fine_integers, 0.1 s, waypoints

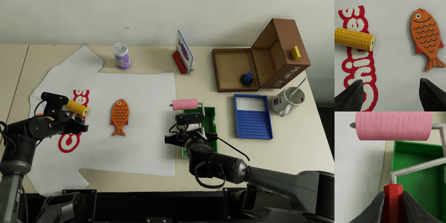R 229 -96 175, 62 1 -79, 5 -100 2, 20. L 262 295 189, 46 -11 -88, -22 -98 0, 63. Camera 2 -1 874, 39 -3 -92, -2 -100 3
22894,-9643,17501,29625,860,10229,1992,26241,29515,18879,29748,-3274,7441,6315

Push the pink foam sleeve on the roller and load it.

23871,-14195,17330,29705,961,10102,556,26243,29486,18828,29777,-3245,7402,6402
